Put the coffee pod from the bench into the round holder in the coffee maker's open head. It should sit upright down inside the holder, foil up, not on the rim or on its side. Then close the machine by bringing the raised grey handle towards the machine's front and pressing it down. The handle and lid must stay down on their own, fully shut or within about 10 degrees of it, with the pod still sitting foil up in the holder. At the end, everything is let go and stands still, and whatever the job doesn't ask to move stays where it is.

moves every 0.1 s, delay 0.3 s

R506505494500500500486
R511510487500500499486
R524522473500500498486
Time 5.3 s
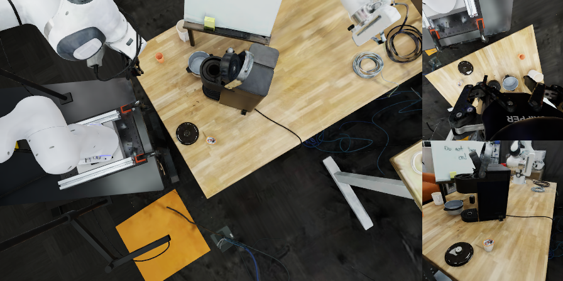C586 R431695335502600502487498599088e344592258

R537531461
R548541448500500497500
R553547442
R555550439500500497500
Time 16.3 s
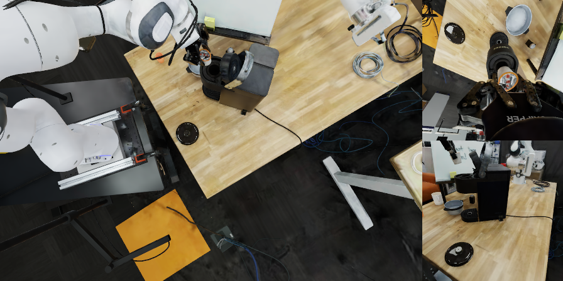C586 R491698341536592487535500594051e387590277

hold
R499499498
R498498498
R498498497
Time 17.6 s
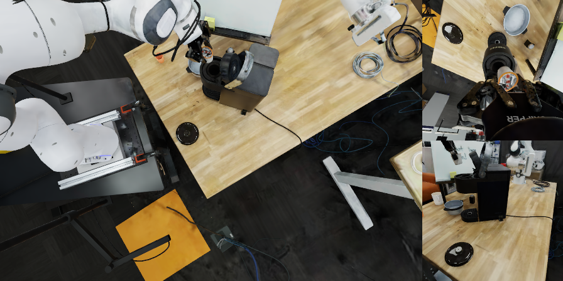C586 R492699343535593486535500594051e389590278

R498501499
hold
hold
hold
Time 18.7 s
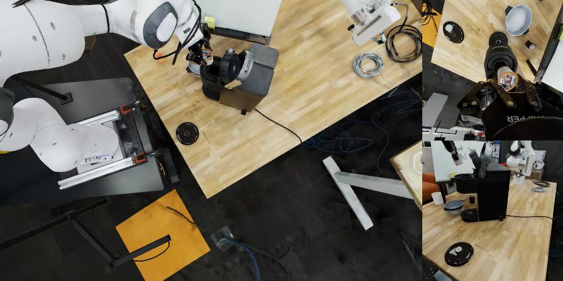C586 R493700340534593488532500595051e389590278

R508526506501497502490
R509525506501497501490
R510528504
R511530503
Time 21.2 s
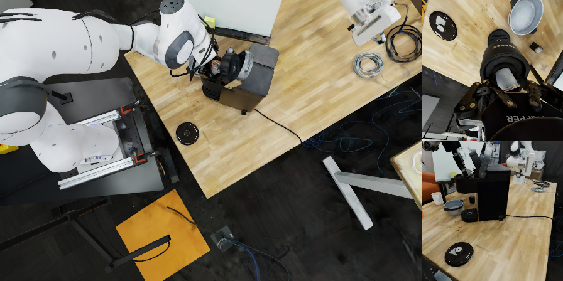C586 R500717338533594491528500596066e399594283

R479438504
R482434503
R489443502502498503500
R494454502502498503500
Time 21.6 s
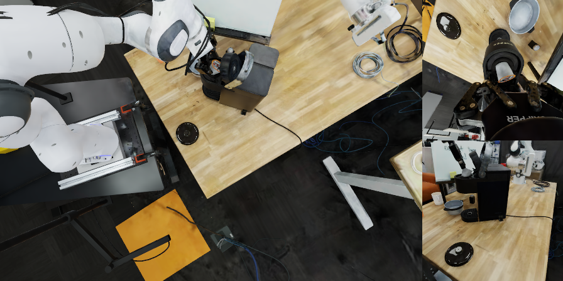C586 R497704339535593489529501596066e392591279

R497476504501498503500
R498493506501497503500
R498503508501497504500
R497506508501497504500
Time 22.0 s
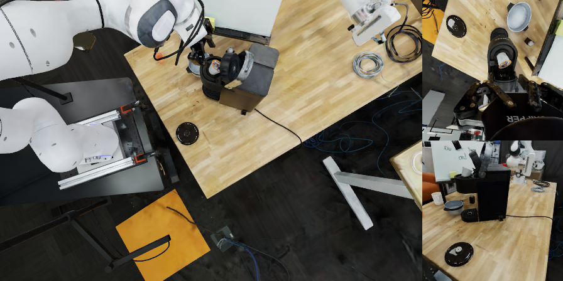C586 R495686337535593489530500595066e384589274

R498506508502497504500
R498506508502497504500
R499505507501498503500
R501504505
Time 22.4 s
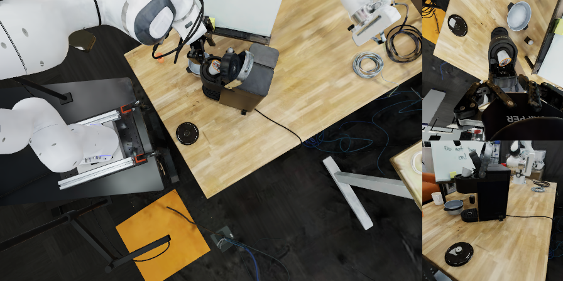C586 R494686338535593489529500596066e383588273

R503503504
R503502503
R503501501
hold
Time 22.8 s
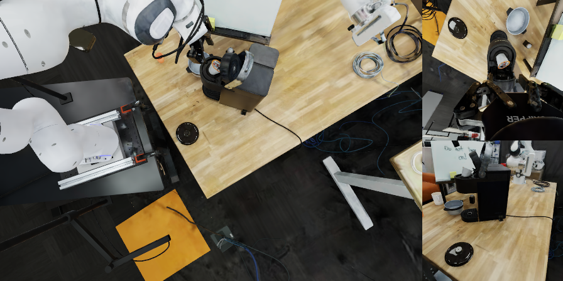C586 R494687339533594490527500596066e384589273

hold
hold
R499499498
R499499498
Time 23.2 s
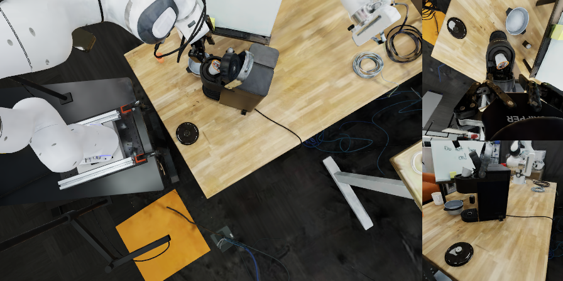C586 R494687340532594490527500596066e385589274

R499499498
R499499498
R499499498
R499499498
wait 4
R500506501496500499506
R501513503492499498506
R505523506486499497506
R509532510482500496500
R513538513481501496500
R517541515482501496500
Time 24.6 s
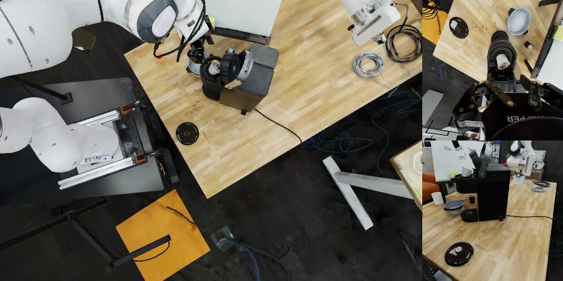C586 R493689339533593486526506596072e386590276

R520538512487501496500
R521533507490501496500
R521528501494501496500
R519524497496501496500
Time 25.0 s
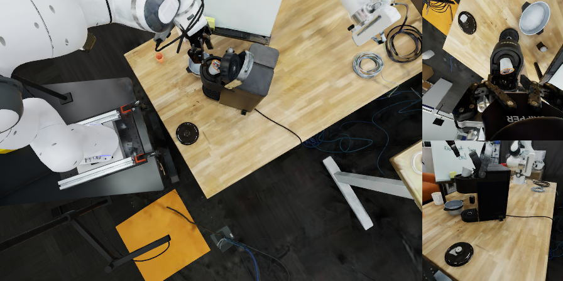C586 R494699340534589470525522594072e393592282

R518521495498501496500
R518519495499500496500
R518518497500500496500
R517518498500500496500
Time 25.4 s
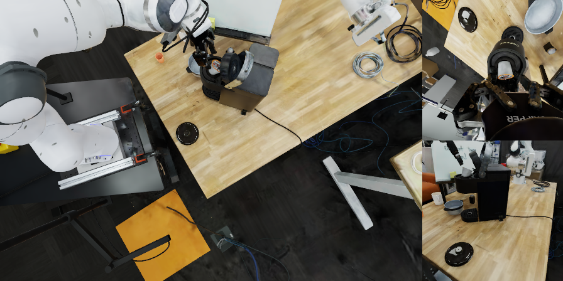C586 R497707339534587465526527593072e398595287

R515518499500500496500
R514517499501500496500
R512513501501500496500
R511510502501500496500
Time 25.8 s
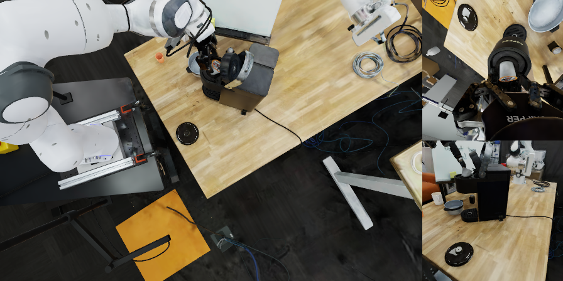C586 R499710337534587465526527593072e400596288

R510508502500500496500
R509506503500500496500
R509506503500500496500
R509506503500500496500
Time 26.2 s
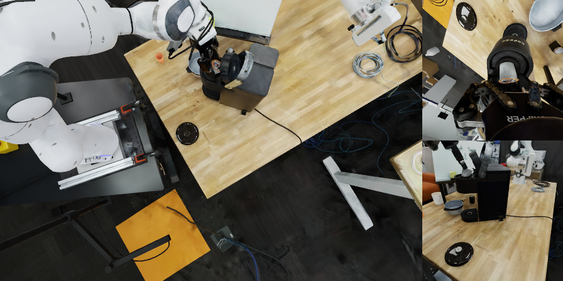C586 R500712337534587465526527593072e402597288

R507506503
R505505502
R503502502500500499460
R501500502500500499460
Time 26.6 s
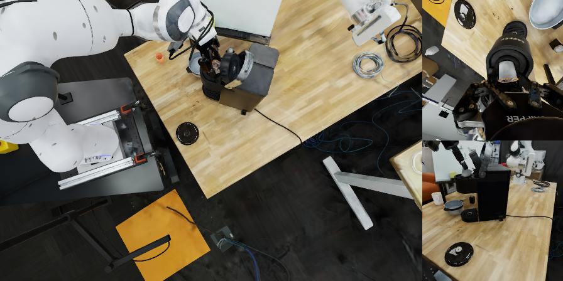C586 R502713337536586465527526593072e402597289

R500498502500500500460
R499498501500500500460
R499499500500500500460
R499499500500500500460
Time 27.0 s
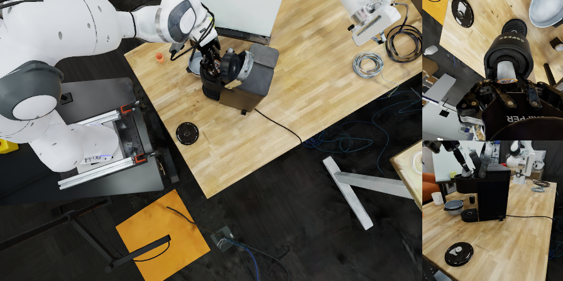C586 R503714338537586465527526593051e403598289

R499499500500500500460
hold
hold
hold
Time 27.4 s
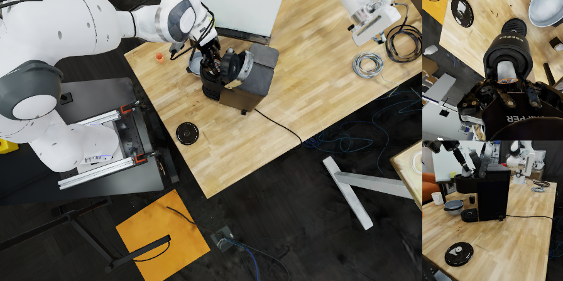C586 R503714338537586465527526593051e402598289

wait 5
R499496500500500498490
R499493500501499495490
R498491499501499491490
R497490499502498488490
R496490499503498486490
R495491498504497485490
R494492497505497484490
R493493496505496483490
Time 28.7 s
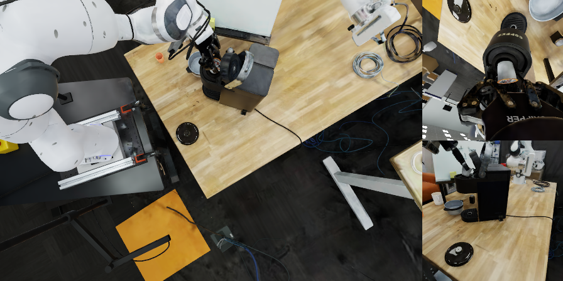C586 R503712339547581465529523593051e401597289

R492493496505496483490
R492493497505497483490
R492494497504497484490
R492494497504497485490
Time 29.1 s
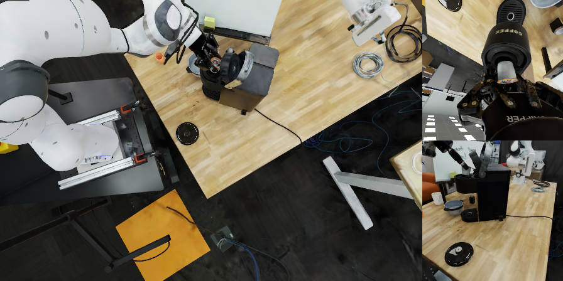C586 R503710339562572469530515594051e397595287

R493494496503497486490
R493494497503498486490
R494494497502498488490
R494494497502498489490
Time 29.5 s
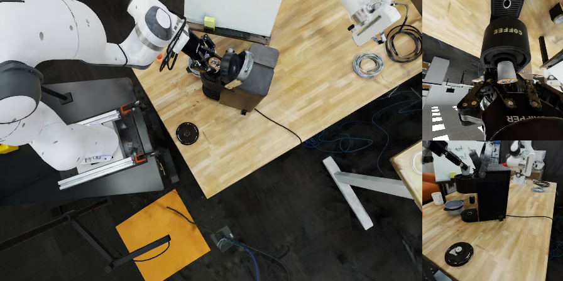C586 R502710338574562474529506595051e395594287

R495494497501499493490
R496495497501499496490
R497494497
R497495497
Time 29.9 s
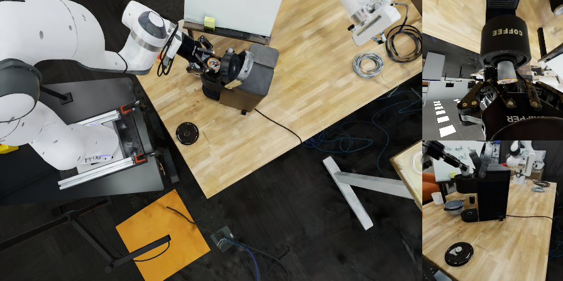C586 R501710338581554476528501596051e395594287

R497495497
R497495497
R497495497
R497496497
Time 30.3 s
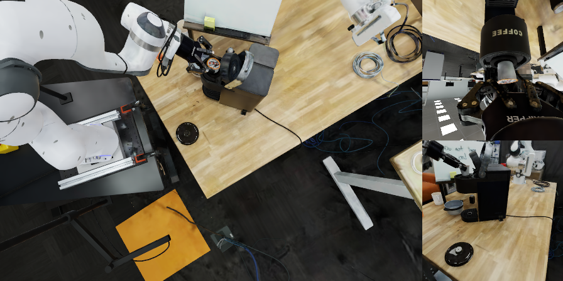C586 R501710338581553476528500596051e394594287

R497498496
R497501496
R498502497
R500502498
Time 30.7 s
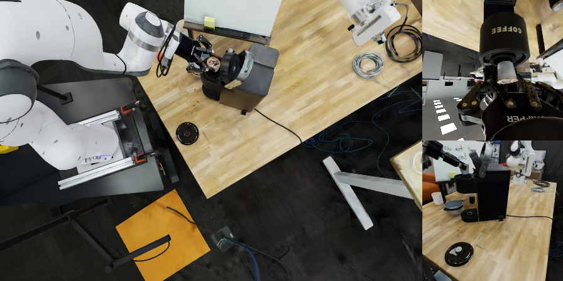C586 R500708338582552477527499596051e393593286

hold
hold
hold
hold
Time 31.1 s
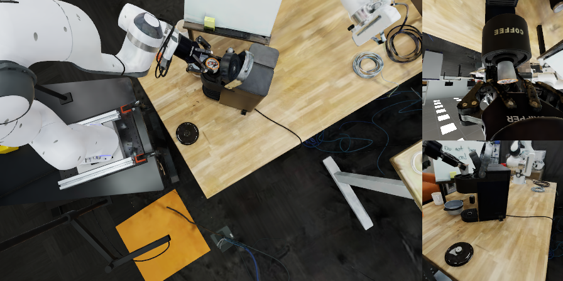C586 R500708337582552477527500596051e393593286

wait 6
R502502501
R503503501
R503505501
R503507501
R504509502
R504512502
R504514503
R505515503
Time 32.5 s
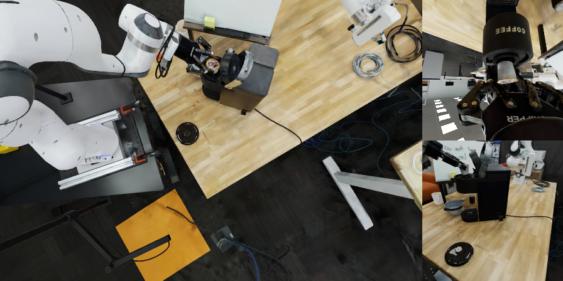C586 R500708337582552476528500596051e393593286

R505515504
R506515504
R505515504
R505514503
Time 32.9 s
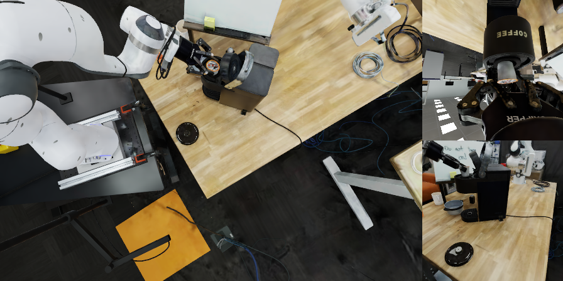C586 R500711336582552476528500596051e394594287

R505511503
R505509503
R504507503
R504506503
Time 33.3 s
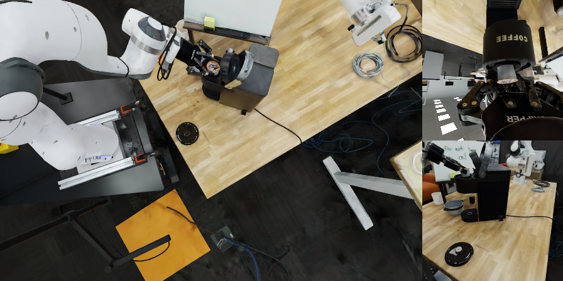C586 R501713337582552476528500596051e396595288

R504506503
R504506503
R503506503
R502504503
R501502503
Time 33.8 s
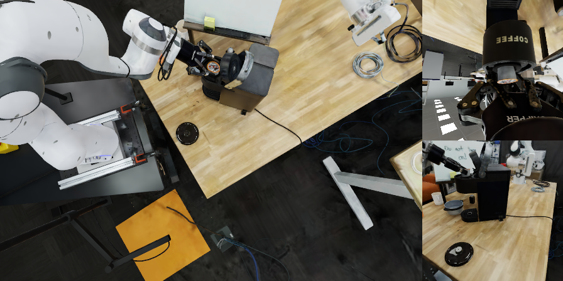C586 R501714336582552476528500596051e396595288

R501500502
hold
hold
hold
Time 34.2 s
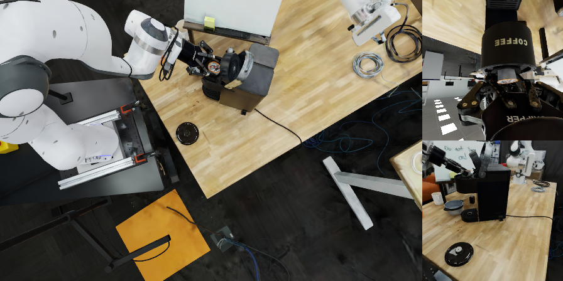C586 R502715337582552476528500596051e397596289

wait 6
R500499501500500500517
R500498501500500500517
R500498501500500500517
R500499500500500500513
R498501497
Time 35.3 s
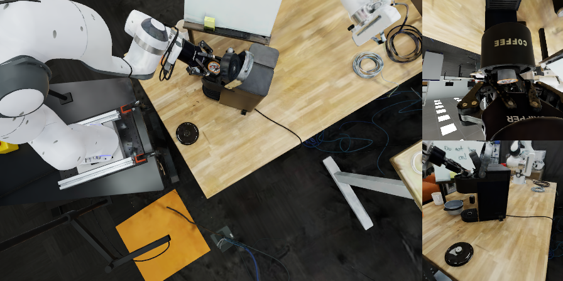C586 R502715337582553477528500596054e397596290

R496503495
R496503495
R496503495
R496503495
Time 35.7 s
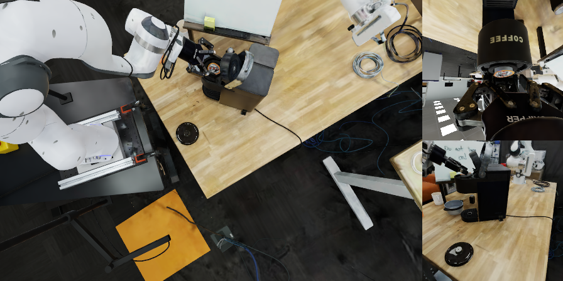C586 R503714338582552477527499596068e397596290

R497502496
R498500498
R495489500500500504500
R491477502502500508500
R487466503504500513500
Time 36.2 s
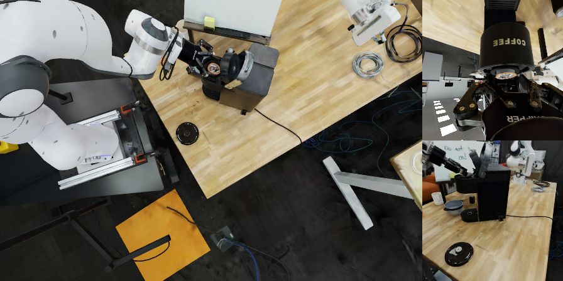C586 R502716338582553477527500596068e397596289

R485455504506500516500
R486453502507500518500
R486456501507500518500
R487462500507499518500
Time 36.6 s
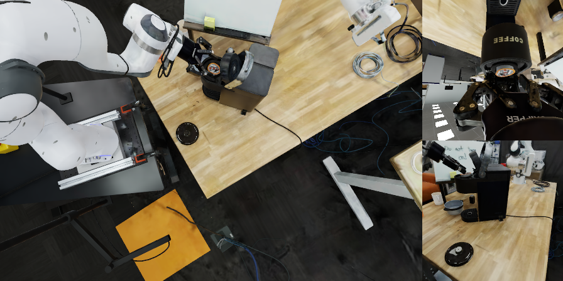C586 R499710339576561477528501596068e394593285

R488468500507499518500
R491472501507499518500
R494473502507499518500
R497471504507499518500
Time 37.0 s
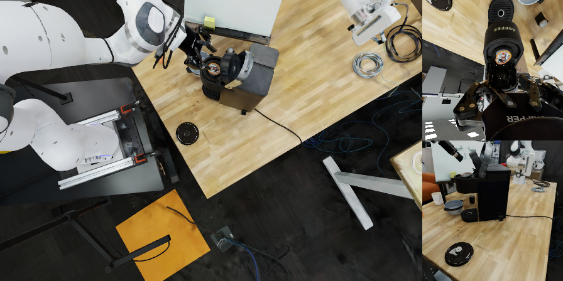C586 R496698339562576481528501596068e387590277

R498470505506500518500
R499477504504500513500
R499485505502500507500
R498494505501500504500
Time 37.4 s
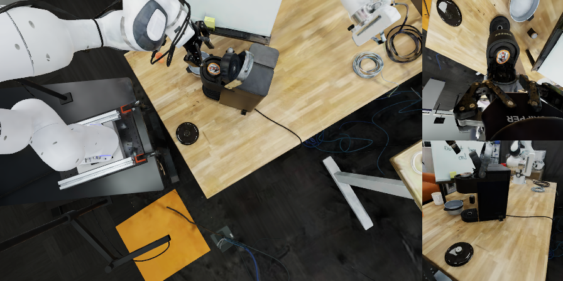C586 R494690338546588487528500596068e383589273

R497499505501500503500
R497499505
R497499505
R498498504
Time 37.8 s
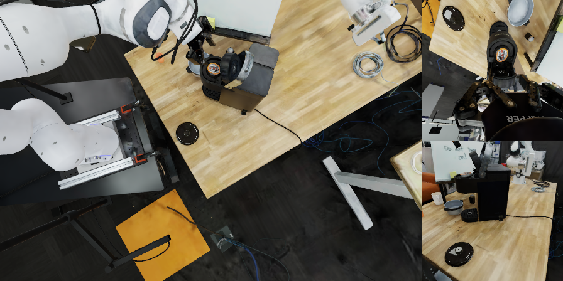C586 R495687338543590488528500596068e383588272

R499498504
R500498503
R500499503
R500500502
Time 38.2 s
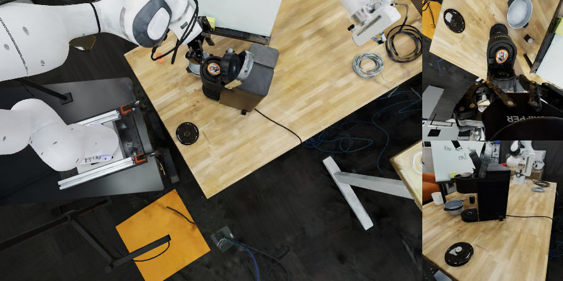C586 R494687338541591489528500596068e383588272

hold
hold
hold
hold
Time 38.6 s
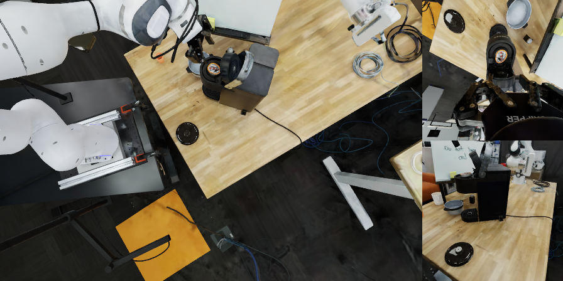C586 R494686339540591489528500596068e383588272

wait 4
R509490498500500501460
R518479495500500502460
R537466489501500504460
R555458483502500505460
R573464476502501505465
R586474474501501506473
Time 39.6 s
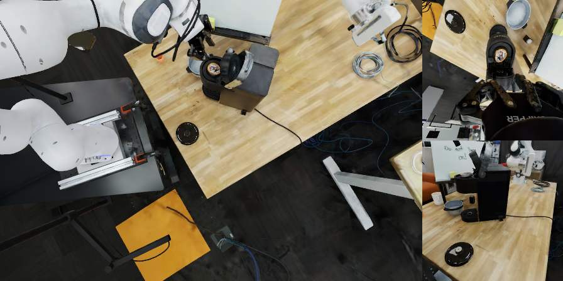C586 R496682339538592489527500596035e385589273

R589487475501501506485
R589495478500501506500
R577506483500501505500
R565513487500501504500
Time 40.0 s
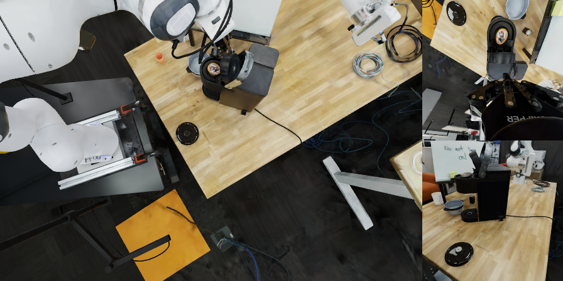C586 R516671331532595492527499596000e393592277

R548522491
R536527492500500502500
R521529493
R513527494
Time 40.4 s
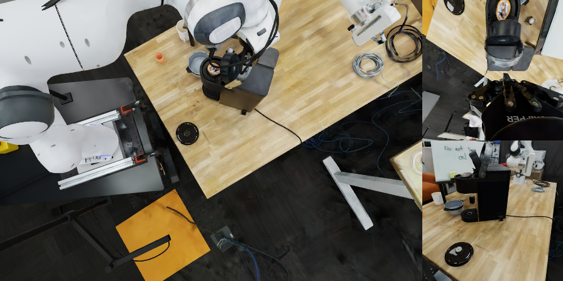C586 R534674327527596493528500596000e407598283

R505524496
R499523498
R489514500
R481506501
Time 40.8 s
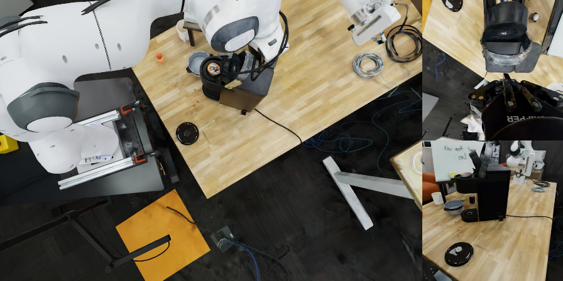C586 R540685327523597492527501596000e414603286

R475495503501501498500
R471486503501502498500
R463479503501503499500
R457477503501503499500
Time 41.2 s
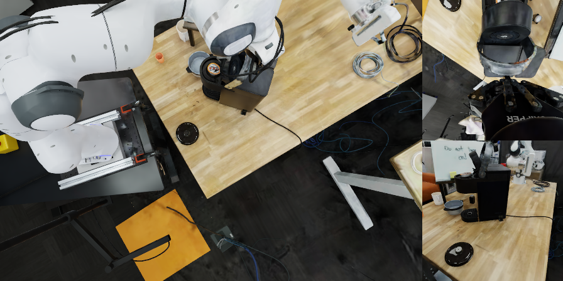C586 R537690329523597493525501597000e413603287

R447481504501503500500
R440486504500503501500
R435494504500503501500
R434501503499503501500
